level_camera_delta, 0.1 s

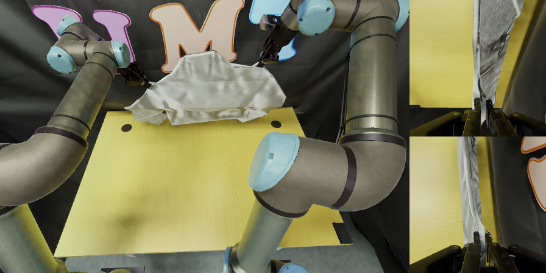R 221 421 682, -27 94 22, 2 -22 97, 9. L -236 512 671, 67 74 4, -4 -1 100, 9. Camera 901, 1 79 61, 100 -1 0

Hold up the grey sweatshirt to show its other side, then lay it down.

R500511489495498500491 L501511487499502500491
